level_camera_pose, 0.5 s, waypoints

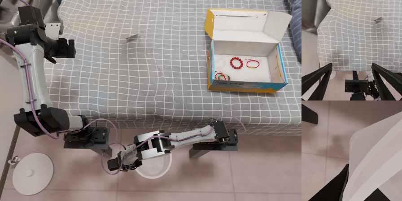R -91 1197 115, 14 99 6, 96 -15 23, 10. L -355 643 486, 0 89 46, 100 0 1, 90. Camera 1470, 0 92 39, 100 0 0
R477799279514599506596485523010 L411661372500589546600500501090

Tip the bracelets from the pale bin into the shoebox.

R486813282526596509591473530000
